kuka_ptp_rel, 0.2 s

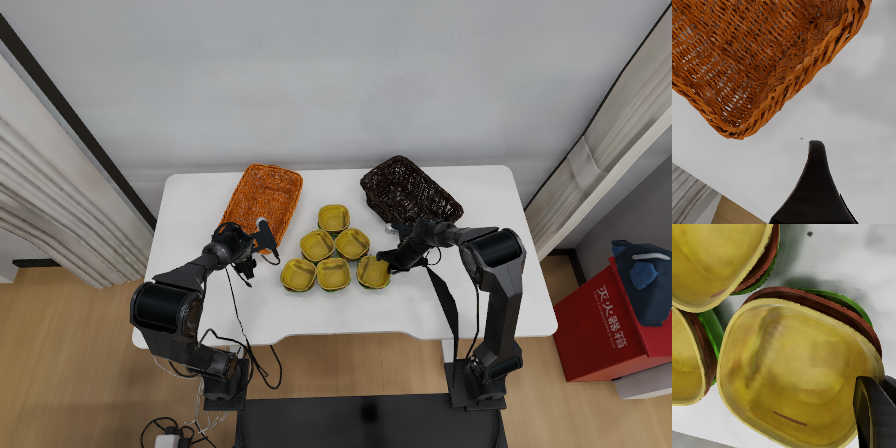R joints 18 113 -55 33 33 -7, 289 -120 70, -2 31 -95, 0 -95 -31, 4. L joints -14 85 -41 26 36 31, 290 289 159, 30 16 -94, -85 -41 -33, 48. Camera -188 31 1152, 50 1 -87, 0 -100 -1

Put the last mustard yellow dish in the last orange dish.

R: PTP_REL {A1 -0.01, A2 0.46, A3 0.03, A4 0.37, A5 -0.38, A6 -0.46}
R: GRIP(0.0)
L: GRIP(49.7)
